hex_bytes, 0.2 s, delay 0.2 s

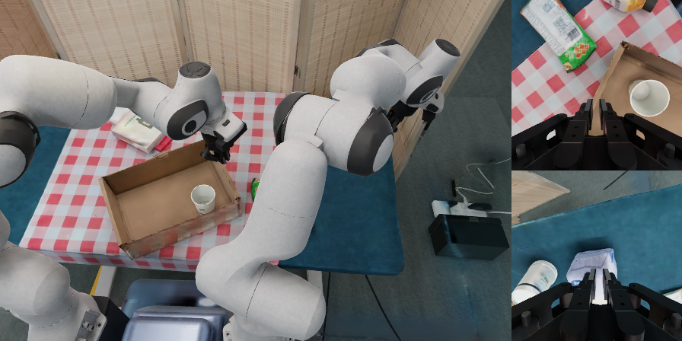R 400 896 800, -19 98 6, -35 -1 -94, 10. L -96 873 676, 12 99 2, -64 10 -76, 10. Camera 1065, 0 81 58, 100 0 0

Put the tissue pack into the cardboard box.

8037F580B7FA7F07E6E3183E6CD85886482D799E0C
